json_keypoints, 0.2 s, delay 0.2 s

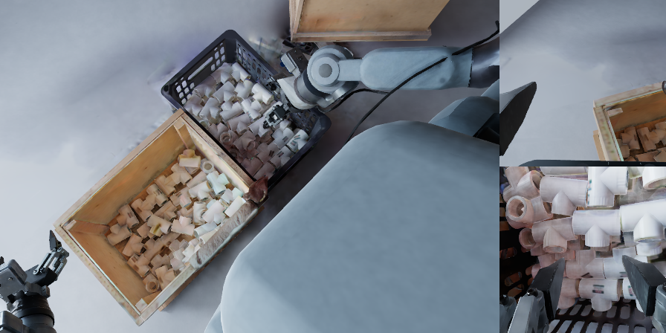R 311 -249 169, 20 29 -94, -10 -95 -31, 54. L 428 333 395, 81 -20 -55, -25 -97 -2, 101. Camera 108 38 1188, 15 -15 -98, -70 -71 0
{"right": {"points": [287.8, -284.0, 281.1, 315.0, -214.4, 180.2, 307.9, -284.1, 157.2]}, "left": {"points": [331.0, 357.4, 460.8, 412.8, 274.3, 393.8, 443.7, 391.6, 396.0]}}

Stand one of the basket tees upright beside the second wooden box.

{"right": {"points": [288.4, -282.3, 273.9, 315.0, -212.4, 173.0, 307.1, -282.1, 149.8]}}
